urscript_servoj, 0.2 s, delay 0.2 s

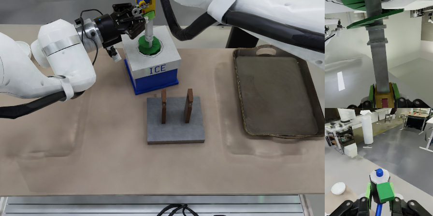R joints 4 17 34 -80 0 164 -9, 692 42 550, 72 61 -34, 65 -76 0, 31. L joints -33 14 14 -114 -128 121 -41, 657 24 294, 46 -89 7, 89 46 0, 31. Camera -13 -7 858, 51 -2 -86, -1 -100 2
servoj([0.0695, 0.2882, 0.5911, -1.3914, 0.0086, 2.8551, -0.1655]) # right
rq_move(164) # right
servoj([-0.5785, 0.2468, 0.2456, -1.9820, -2.2293, 2.1145, -0.7151]) # left
rq_move(163) # left

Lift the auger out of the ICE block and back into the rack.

servoj([0.0797, 0.2872, 0.5799, -1.3915, -0.0068, 2.8558, -0.1457]) # right
rq_move(122) # right
rq_move(255) # left
